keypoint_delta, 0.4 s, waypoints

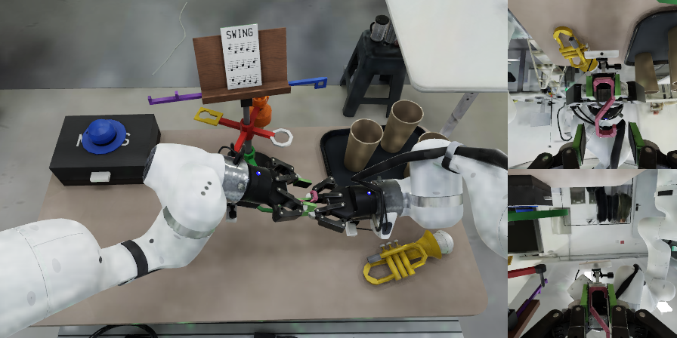R 100 769 389, -99 0 -11, 11 1 -99, 24. L 111 716 391, 86 50 8, -10 0 100, 52. Camera 982, -1 84 54, 100 1 0

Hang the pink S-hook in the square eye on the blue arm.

R503492510503506476498506523 L445482494501499497500499506
